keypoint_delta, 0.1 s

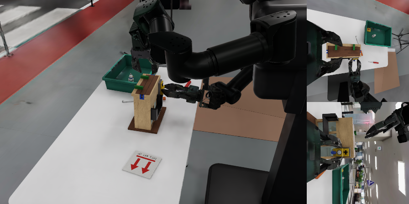R 51 698 1217, -97 -7 25, 25 4 97, 36. L -29 573 1142, 9 93 37, 97 0 -23, 49. Camera 837, 0 54 84, 100 0 0

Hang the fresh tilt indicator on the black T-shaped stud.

R500500500502500508498500492 L500500500505500499496500501
